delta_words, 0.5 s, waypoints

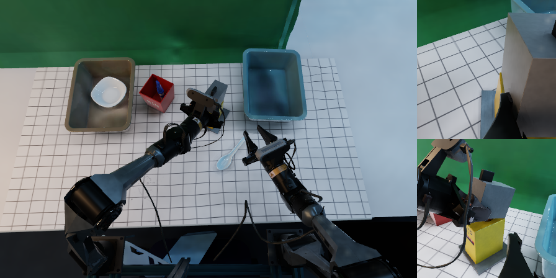R 142 688 260, -44 13 89, 90 0 44, 39. L 13 741 373, 38 55 74, 89 0 -46, 48. Camera 878, 1 94 33, 100 -1 0

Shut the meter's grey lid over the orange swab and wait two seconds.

R right 0 tipaway 0 open 1 L left 2 down 27 near 6 tipnear 1 tipleft 1 close 2
